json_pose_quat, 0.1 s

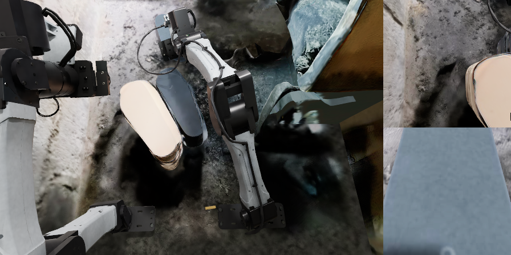R 601 32 29, 59 24 -77, 37 -93 -1, 90. L 306 219 288, 50 3 -87, 4 -100 -1, 97. Camera 46 -10 717, 32 -2 -95, -2 -100 1
{"right": {"position": [0.601, 0.032, 0.029], "rotation": [0.067, -0.925, -0.175, -0.329], "gripper": 0.090}, "left": {"position": [0.306, 0.219, 0.288], "rotation": [0.008, -0.966, -0.018, -0.259], "gripper": 0.097}}

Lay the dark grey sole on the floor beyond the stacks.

{"right": {"position": [0.607, 0.028, 0.015], "rotation": [0.062, -0.925, -0.165, -0.335], "gripper": 0.049}, "left": {"gripper": 0.098}}
